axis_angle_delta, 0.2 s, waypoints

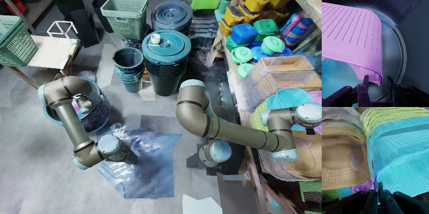R 135 -744 991, 16 -72 -68, 97 -1 23, 3. L 476 806 386, 22 18 -96, 69 -72 2, 39. Camera -162 32 1639, 47 1 -88, 6 -100 2

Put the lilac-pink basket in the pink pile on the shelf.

right position: 0.0 -0.1 -1.7; rotation: 0.97 0.20 0.13 0.1; gripper: 0.0
left position: 0.8 0.7 -1.2; rotation: -0.62 0.69 -0.38 0.2; gripper: 3.6
